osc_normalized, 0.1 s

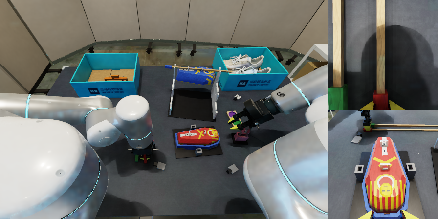R 503 -287 138, -4 69 -72, 100 6 -1, 29. L 403 119 16, 0 0 -100, 0 -100 0, 13. Camera 141 35 736, 61 -2 -79, -3 -100 0

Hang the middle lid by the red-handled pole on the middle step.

[0.000, 0.000, 0.000, 0.000, 0.000, 0.000, 0.30, -0.001, 0.007, 0.081, 0.000, 0.005, -0.002, 1.00]
